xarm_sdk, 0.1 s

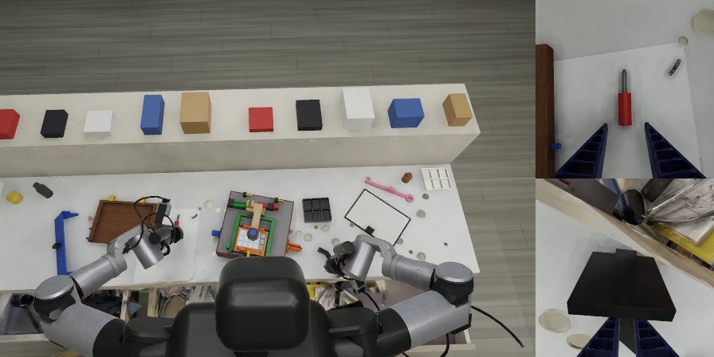R 275 -281 15, 11 6 -99, -49 87 0, 15. L 413 296 36, 49 -9 -87, -17 -99 1, 39. Camera -1 -26 1341, 42 -2 -91, -4 -100 1
right.set_servo_cartesian([275.1, -280.7, 14.7, 180.0, 7.1, -150.9])
right.set_gripper_position(127)
left.set_servo_cartesian([413.2, 295.7, 36.4, 179.6, -29.9, -9.3])
left.set_gripper_position(323)

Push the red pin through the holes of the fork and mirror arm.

right.set_servo_cartesian([275.2, -280.8, 14.7, 180.0, 7.1, -151.0])
right.set_gripper_position(0)
left.set_servo_cartesian([415.4, 295.5, 32.5, 179.7, -29.9, -9.4])
left.set_gripper_position(328)
